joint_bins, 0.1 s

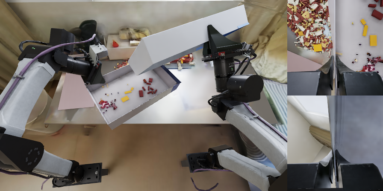R joints 7 66 39 65 -1 101, 338 -226 462, 78 12 61, 57 26 -78, 4. L joints -11 98 98 -63 36 39, 355 154 237, 25 -65 -72, -88 -47 12, 4. Camera -1 2 719, 48 -4 -88, -9 -100 -1

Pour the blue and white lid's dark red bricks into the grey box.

121 126 140 108 115 126 0 136 128 124 127 131 135 0
